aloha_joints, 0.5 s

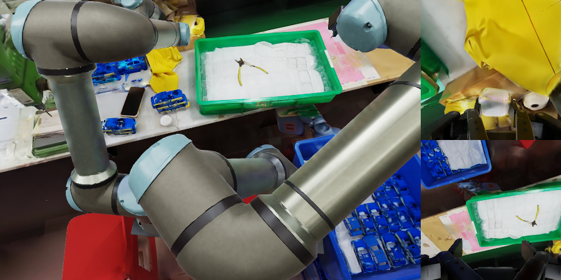R joints 44 -127 110 -95 -71 -41, 371 -286 428, 48 -1 -88, 2 100 -1, 88. L joints 89 -59 97 -163 -99 13, 758 298 125, 55 -16 -82, 28 96 1, 42. Camera -194 -17 873, 48 10 -87, 10 -99 -5
[1.554, -1.026, 1.696, -2.841, -1.728, 0.232, 0.48, 0.767, -2.221, 1.912, -1.651, -1.232, -0.711, 1.00]

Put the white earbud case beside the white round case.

[1.614, -1.134, 1.821, -2.792, -1.797, 0.385, 0.03, 0.767, -2.221, 1.912, -1.651, -1.232, -0.711, 1.00]
